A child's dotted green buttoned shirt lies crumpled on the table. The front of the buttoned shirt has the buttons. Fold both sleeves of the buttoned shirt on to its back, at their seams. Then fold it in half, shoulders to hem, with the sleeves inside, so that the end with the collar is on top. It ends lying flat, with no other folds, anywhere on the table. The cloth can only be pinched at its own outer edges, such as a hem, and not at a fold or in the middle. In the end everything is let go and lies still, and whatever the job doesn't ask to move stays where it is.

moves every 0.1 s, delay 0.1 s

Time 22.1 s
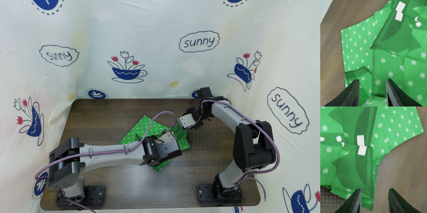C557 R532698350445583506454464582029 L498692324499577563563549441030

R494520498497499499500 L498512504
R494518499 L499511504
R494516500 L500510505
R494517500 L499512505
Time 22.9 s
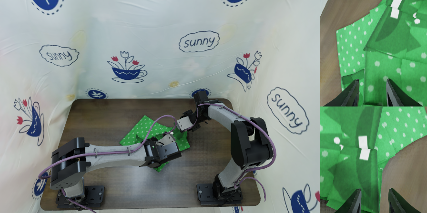C557 R530704350445583505455465582029 L498697324500577564562550440030

R497510498 L497505504
R497510497497499498500 L497505504
R497509497497499498500 L496505504
R498509497497499498500 L496505504
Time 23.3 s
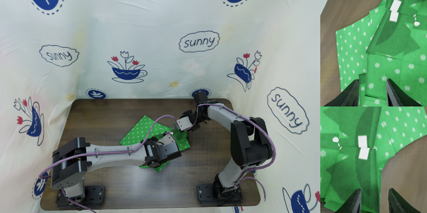C557 R530705350445583505455465582029 L499697325500577564562550440030

R499507499 L497504503
R500504500 L499501501
hold
hold
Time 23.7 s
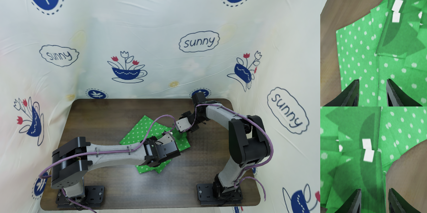C557 R529706349445584502454467582029 L498698326499577564561551440030

R501499502
R501499502
R501499502
hold
